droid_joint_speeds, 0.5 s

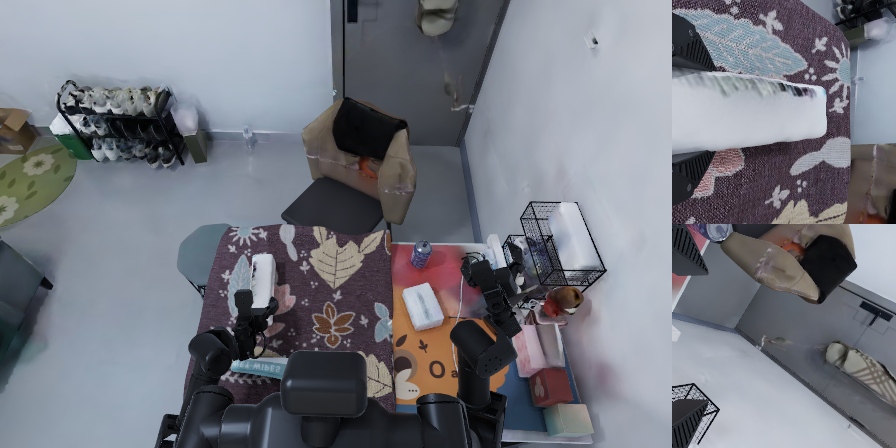R joints -5 -24 -21 -145 44 65 66, 495 -440 343, 93 -9 -36, 12 -84 53, 106. L joints 12 25 6 -139 68 66 52, 432 242 72, 71 6 -70, 9 -100 0, 67. Camera -80 -40 1321, 55 3 -83, 3 -100 -1

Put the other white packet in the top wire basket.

[0.44, 0.28, -0.02, -0.22, -0.16, -0.59, -0.28, 0.02, 0.07, 0.45, 0.10, -0.15, -0.05, -0.06, -0.65, 0.59]
